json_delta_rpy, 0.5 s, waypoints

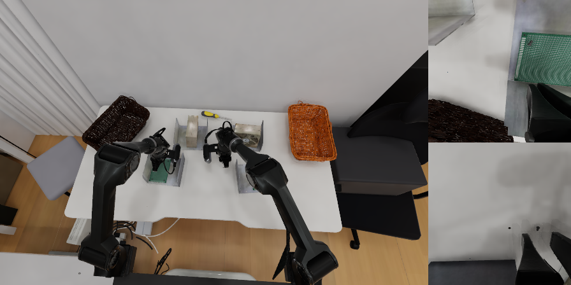R 430 -48 28, 0 -1 -100, 99 13 -1, 29. L 404 262 50, 14 28 -95, -99 5 -13, 5. Camera 0 -25 1021, 46 2 -89, 5 -100 0

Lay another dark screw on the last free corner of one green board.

{"right": {"position": {"x": 0.4, "y": 5.8, "z": -9.3}, "rotation": {"roll": 0.9, "pitch": -0.9, "yaw": -0.6}, "grip": 0.30}, "left": {"position": {"x": 9.9, "y": 7.6, "z": -16.9}, "rotation": {"roll": -0.2, "pitch": -1.0, "yaw": -0.9}, "grip": 0.00}}
